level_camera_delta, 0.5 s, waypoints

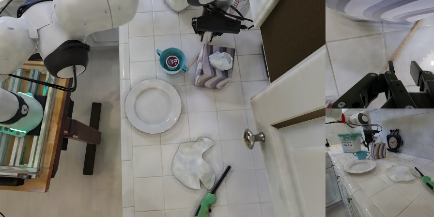R 170 772 465, -1 99 -14, -100 0 10, 32. Camera 824, 0 97 23, 100 0 0

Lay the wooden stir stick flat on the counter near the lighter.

R506509496499498501501
